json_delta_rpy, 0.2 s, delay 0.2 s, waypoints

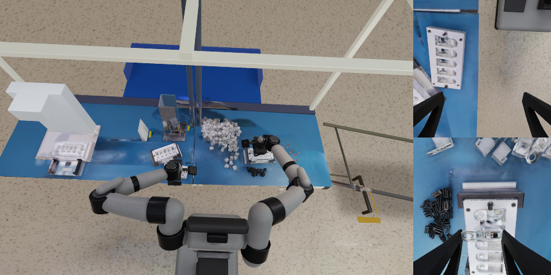R 507 -239 101, -6 13 -99, 100 8 -5, 44. L 303 203 163, -1 3 -100, -100 -6 0, 89. Camera -99 39 1352, 48 1 -88, 6 -100 2

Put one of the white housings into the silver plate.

{"right": {"position": {"x": 2.9, "y": -0.1, "z": 1.3}, "rotation": {"roll": -0.3, "pitch": -1.0, "yaw": 0.4}, "grip": 0.40}}
